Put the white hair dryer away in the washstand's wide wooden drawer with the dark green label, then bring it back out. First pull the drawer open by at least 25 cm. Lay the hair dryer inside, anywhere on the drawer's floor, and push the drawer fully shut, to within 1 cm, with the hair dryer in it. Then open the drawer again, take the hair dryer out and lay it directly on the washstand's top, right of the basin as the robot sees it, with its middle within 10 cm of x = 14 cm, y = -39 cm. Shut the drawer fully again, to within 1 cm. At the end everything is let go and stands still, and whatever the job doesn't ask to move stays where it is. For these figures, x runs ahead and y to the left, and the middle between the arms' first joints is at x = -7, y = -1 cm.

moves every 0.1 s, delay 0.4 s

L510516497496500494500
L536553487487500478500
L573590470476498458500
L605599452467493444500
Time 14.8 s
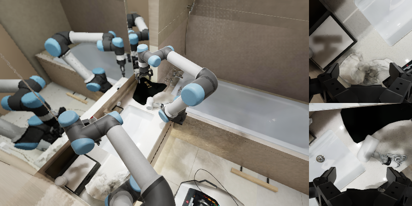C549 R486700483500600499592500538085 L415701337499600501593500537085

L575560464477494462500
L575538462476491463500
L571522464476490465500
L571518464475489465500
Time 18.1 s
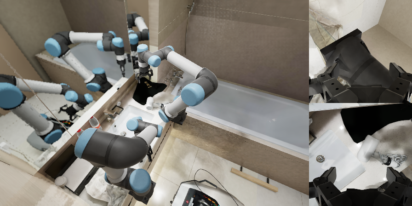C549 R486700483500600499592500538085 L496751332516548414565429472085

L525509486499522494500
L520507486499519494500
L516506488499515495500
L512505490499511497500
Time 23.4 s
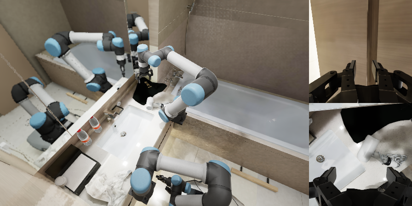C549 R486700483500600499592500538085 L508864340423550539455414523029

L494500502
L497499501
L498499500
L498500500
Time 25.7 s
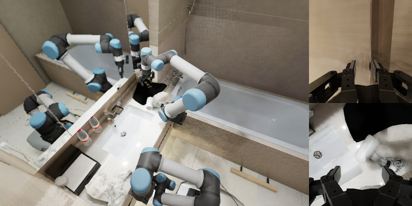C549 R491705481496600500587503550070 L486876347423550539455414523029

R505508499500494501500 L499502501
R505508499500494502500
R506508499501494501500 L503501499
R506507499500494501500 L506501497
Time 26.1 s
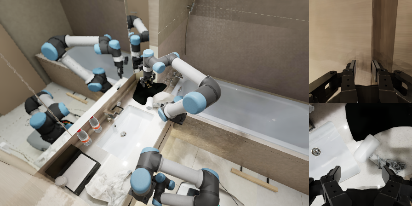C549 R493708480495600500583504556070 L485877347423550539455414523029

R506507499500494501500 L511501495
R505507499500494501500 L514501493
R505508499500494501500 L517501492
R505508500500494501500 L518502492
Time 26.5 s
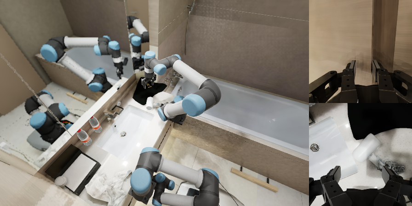C549 R495711479494600500578505562070 L486877347423550539455413523029

R506508500500494501500 L518502492
R505508500500494501500 L518501491
R505509500500494501500 L518501491
R505509500500494501500 L518501491
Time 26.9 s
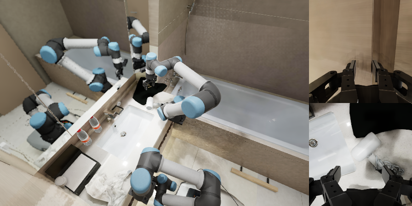C549 R497714479492600498573507568070 L490877345423550539456413523029

R505508500500494501500 L517501492
R505508500500494501500 L517501491
R504508501499494501500 L517501491
R505509501499494500500 L518501491
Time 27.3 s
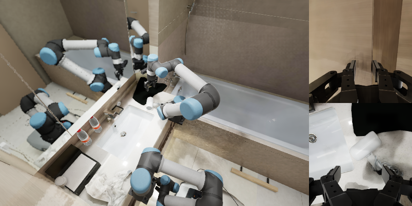C549 R499717479492600497568507573070 L495877342423550539456413523029

R504508501499494500500 L518501492
R505509500499494501500 L518501492
R504509501499494501500 L517501492
R505509501499494501500 L517500491
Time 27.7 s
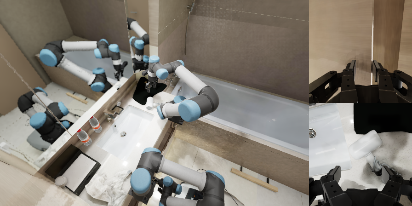C549 R500720479491600496562509578070 L501877339423550539456413523029

R504509501499495501500 L517500491
R504509501499495501500 L518500491
R504509502499495501500 L518500491
R504509502499494501500 L517500491
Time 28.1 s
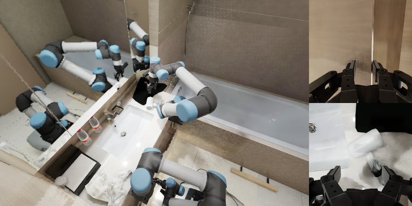C549 R502724479491599494556510582070 L506877337423550539456413523029

R504509502499494501500 L517500491
R504509502499495501500 L517501492
R504509503499495501500 L518501492
R504509503499495502500 L517500492
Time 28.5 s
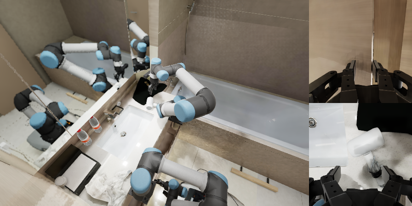C549 R504727479491599491550512586070 L511877334423550539456413523029

R503509503499495502500 L518500491
R503509503499495502500 L518500491
R503509503499495501500 L518500491
R504509503499495501500 L517500491
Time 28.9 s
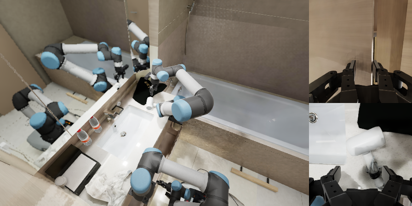C549 R505730479490599489544514589070 L516877331423550539456413523029

R504509503499495502500 L517500491
R504509503499495502500 L517500491
R503509503498495502500 L518500491
R503510503498496502500 L518500491
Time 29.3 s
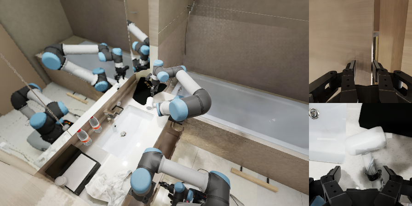C549 R506733480489599487538516591070 L522877329423550539456413523029

R503510503498496502500 L518500491
R504510503499496502500 L517500491
R504509503499495502500 L517500491
R504509504499495502500 L517500491
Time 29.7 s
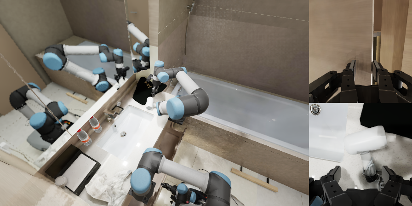C549 R508737481488598484532519593070 L527877326423550539456413523029

R503509504498495503500 L518500491
R503509503498496503500 L518500491
R503509503498496503500 L518500491
R503509503499496503500 L518500491
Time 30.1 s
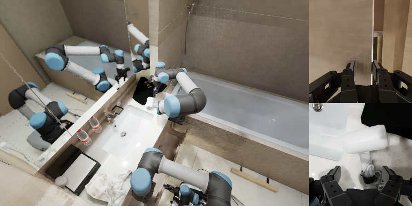C549 R509740482486597482526521594070 L532877323423550539456413523029

R503509503499496503500 L518499491
R503509503499496503500 L517499492
R503506502499497502500 L512499494
R502506502499497502500 L511500494
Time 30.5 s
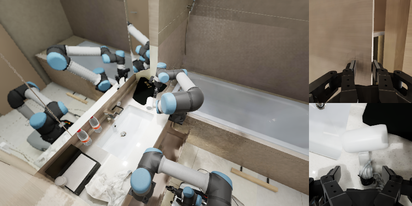C549 R510743483484596479521525595070 L538877320423550539456413523029

R502506502499497502500 L511500494
R502506502499497502500 L512499494
R502505502499498502500 L512499494
R502505502499498502500 L511499494
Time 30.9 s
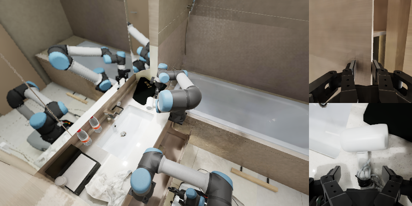C549 R511746484482596477516526595070 L542877318423550539455413523029

R502505502499498503500 L511500494
R502505502499498502500 L510500495
R501504501 L509499496
R501503501500498501500 L508499496
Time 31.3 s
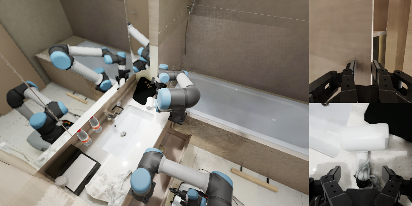C549 R512748484480595475512528595070 L545877317423550539456413523029

R501502501 L508499496
R501502501 L508499496
R501502501500499501500 L507499496
R501502501 L506499497
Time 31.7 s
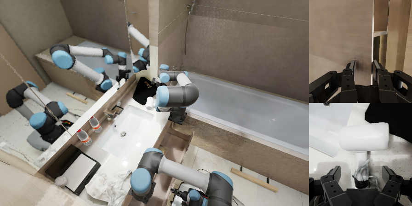C549 R513749484479594473510529595070 L547877316423550539456413523029

L506499497
L506499497
R500501501 L506499497
R500501501499500501500 L505499498
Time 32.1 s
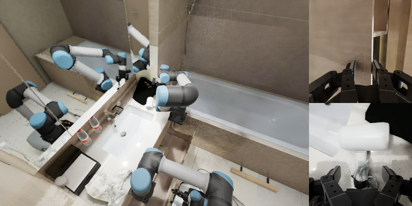C549 R513750485478594473508529595070 L549877315423550539456413523029

L505499498
R500501500 L505499497
L506499497
L506499497
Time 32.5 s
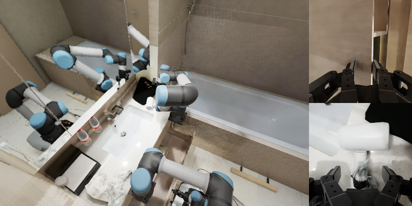C549 R513750485478594473508529595070 L550877314423550539456413523029

L506499498
R500501500 L505499498
R500501500500499501500 L505499498
L505499497
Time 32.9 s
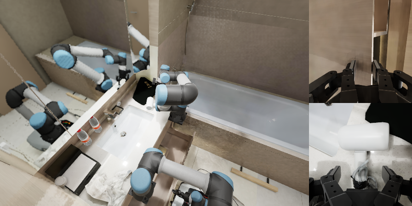C549 R513750485478593472508530595070 L551877314423550539456413523029

L505499497
L505499498
L504499499
L503499499
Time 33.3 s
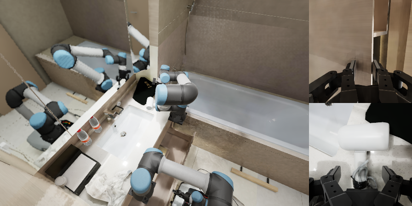C549 R513750485477593472506530595070 L552877313423550539456413523029

L503499499
L503499499
L502499499
hold
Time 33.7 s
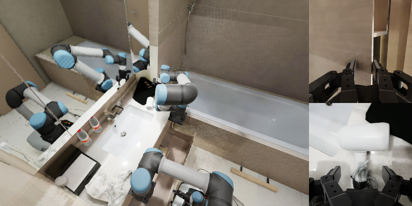C549 R513751485477593472507530595070 L552877313423550539455413523029

hold
hold
hold
R499506500
R496522497
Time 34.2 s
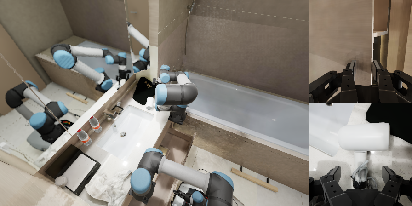C549 R513751485477593472506530595070 L553877313423550539455414523029

R491540492
R488550485
R489547481
R493532484
R497515491
R499503497
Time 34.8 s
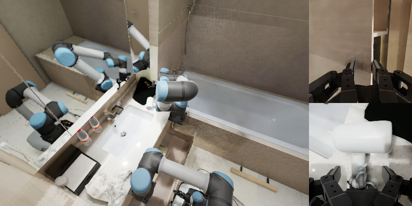C549 R510762483477593473506530595070 L553877313423550539455414523029

hold
hold
hold
hold
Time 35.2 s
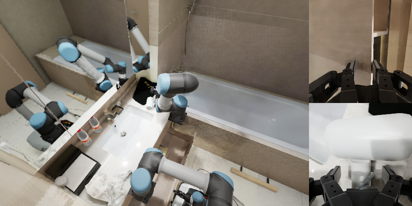C549 R509770479477593472506530595070 L553877313423550539455414523029

R499499500500499500460
R499499500500499500460
R500498500500499500460
R500498500500500500460
R500497501500500500461
R500497502500500500467
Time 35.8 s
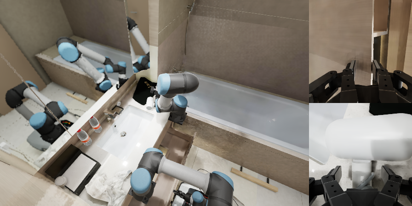C549 R509770478477593472506530595054 L553877313423550539455414523029

R500497502500500500467
R500497502501500500467
R500497502
R500496502
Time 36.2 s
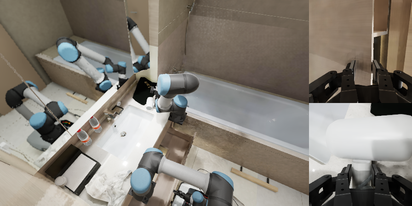C549 R509770478477593472506531595033 L553877313423550539455414523029

R500495501
R500492502
R500488502
R500484502
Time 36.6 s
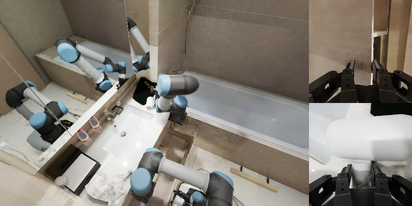C549 R509769478477593472506530595033 L553877313423550539455414523029

R500482502
R500482503
R500483503
R500483502
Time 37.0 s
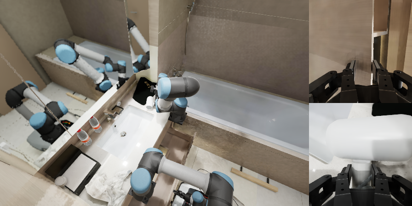C549 R509766478477593472506530595033 L553877313423550539455414523029

R500488502
R500494502
R500498502
R500499502
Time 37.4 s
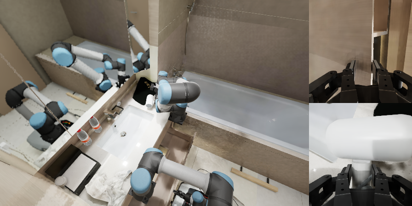C549 R509760478477593472506530595033 L553877313423550539455414523029

R500499502
R500499502
hold
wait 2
R500499499500499500490
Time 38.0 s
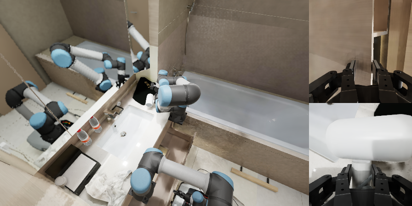C549 R509758478477593472506530595033 L553877313423550539455414523029

R498499497500496500490
R496499493500492500490
R494500488501488500490
R492499484502484500490
R491499480502481500490
R490499476502477500490
R490499472502474500490
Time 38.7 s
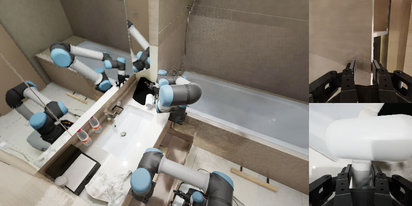C549 R507758476480593471498530596033 L553877313423550539455414523029

R490499469503470500490
R491498466503468501490
R492498463503465501490
R494498460503464501490
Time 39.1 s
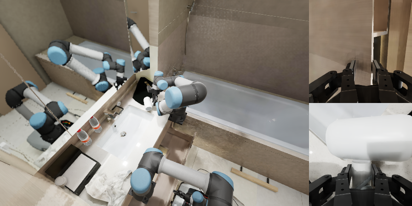C549 R504758468488594469473527592033 L553877313423550539455414523029

R496498457503461501490
R498498456503460501490
R501497455502458501490
R504497454502457501490
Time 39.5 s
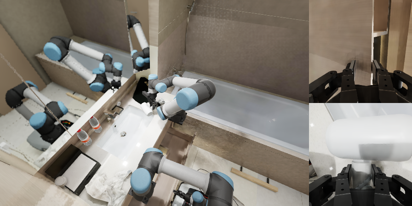C549 R501757455500595470437523574033 L553877313423550539455414523029

R507497453502456502490
R510497452502456502490
R514497452502456502490
R517497453502455501490
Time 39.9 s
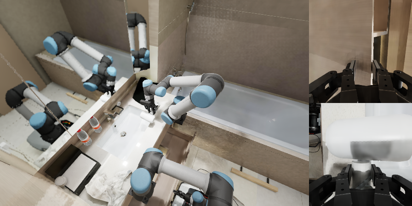C549 R501756438513596477408521533033 L553877313423550539455414523029

R520497455502455501490
R523497457501455501490
R526497459501457502490
R528497461501457502490
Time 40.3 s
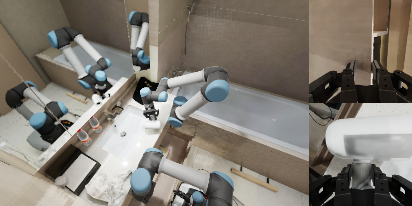C549 R506755420521597489404518479033 L553877313423550539455414523029

R529497463501459501490
R531497466501460501490
R532497469501462501490
R532497473501463501490
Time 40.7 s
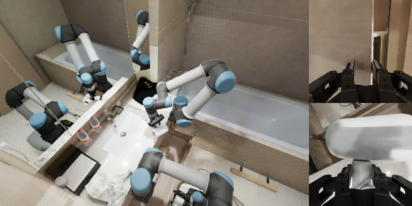C549 R515754405521598503429517432033 L553877313423550539455414523029

R531497476501466501490
R530498479501469501490
R529498481501471501490
R527498484501474500490
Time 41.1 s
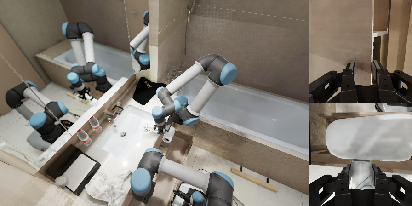C549 R527752394516598514470518406033 L553877313423550539455414523029

R524498487501477500490
R521498491500481500490
R517499493500485501490
R512499495500489501490
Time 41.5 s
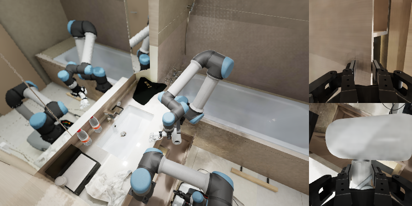C549 R538751387509598520506519402033 L553877313423550539455414523029

R507500497501493500490
R503500499500497500490
hold
hold
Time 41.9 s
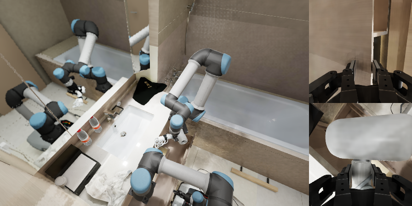C549 R545751384504598521525520405033 L553877313423550539455414523029

hold
hold
R500502500501499500490
R500506498501498500490
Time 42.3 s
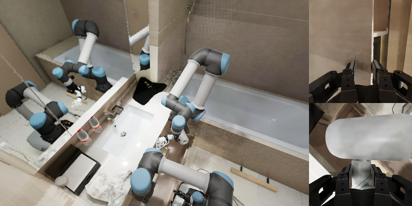C549 R545751383503598521527519406033 L553877313423550539455414523029

R499511495502496500490
R498517492503494500490
R498524491504491501490
R499530489505489501490
R501536489505488502490
R503542489507487502490
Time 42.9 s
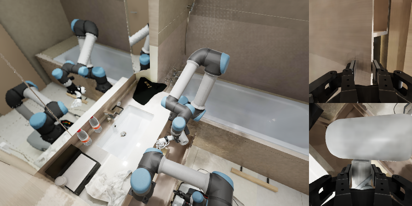C549 R545754382502597524531522408033 L553877313423550539455414523029

R505547491507485502490
R508552493508484502490
R511556496508483502490
R514560500508482503490
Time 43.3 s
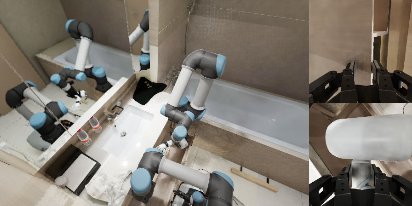C549 R545767378496595530544528414033 L553877313423550539455414523029

R516562506509481503490
R518563512509480504490
R519563519509480504490
R520562525509480504490
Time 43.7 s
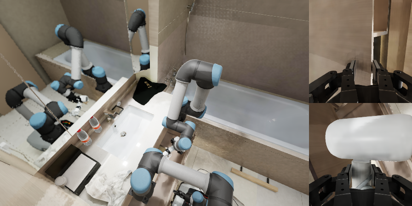C549 R549787375486592537559537429033 L553877313423550539455414523029

R519560531509480504490
R517556536509480504490
R515552541508480505490
R512547545508481505490
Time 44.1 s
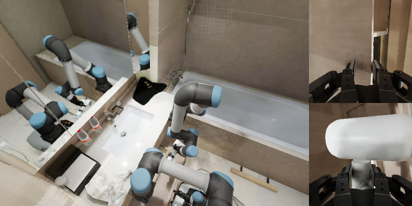C549 R555810380472587541572547450033 L553877313423550539455414523029

R509541547508481505490
R505535548508482505490
R502529548508483505490
R499524546507485504490
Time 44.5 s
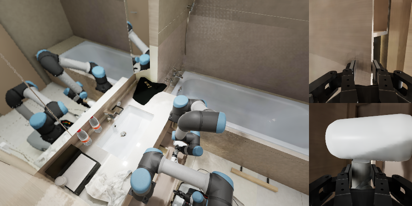C549 R561829394456580540579556474033 L553877313423550539455414523029

R497518543506487504490
R495514539505488504490
R494510534505490503490
R494507527504491502490
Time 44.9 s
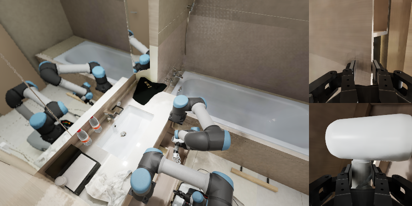C549 R562841410443574536578562496033 L553877313423550539455414523029

R495503521503494502490
R497501514502496502490
R498499508
R499499504
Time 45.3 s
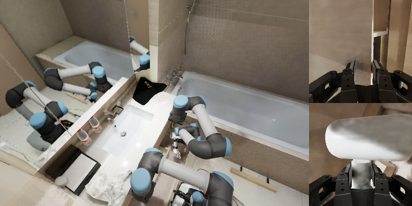C549 R561846422436570532576564510033 L553877313423550539455414523029

R499499502
R499499502
R499499502
R499499502
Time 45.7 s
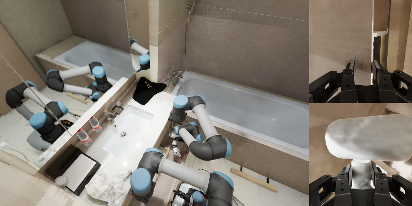C549 R560847425434569531575565513033 L553877313423550539455414523029

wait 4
R501508499500502499490
R503532496498507495490
R506566493496513490490
R508595491494519485490
R510611491492522483490
